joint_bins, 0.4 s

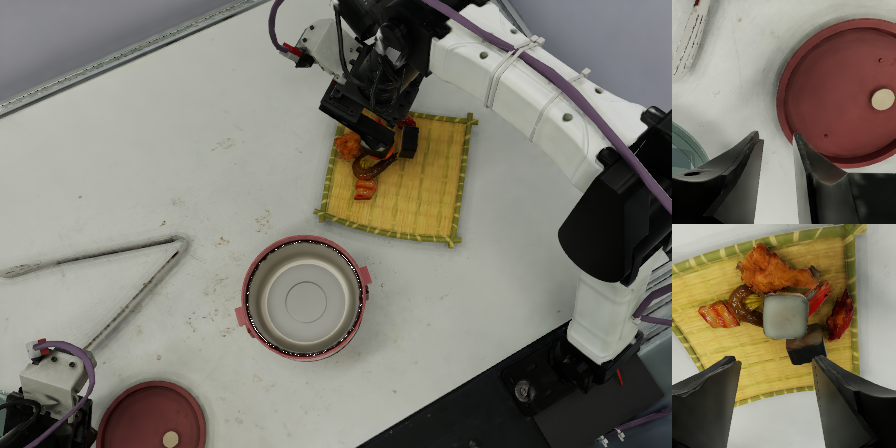R joints 11 119 108 -67 -6 -23, 415 -219 114, 19 16 -97, 59 -81 -1, 53. L joints 9 75 48 -47 21 50, 243 310 76, 30 -31 -90, -70 -71 1, 22. Camera 158 2 775, 23 -14 -96, -48 -88 1

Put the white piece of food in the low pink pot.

124 136 105 159 127 124 154 128 128 128 128 128 128 62
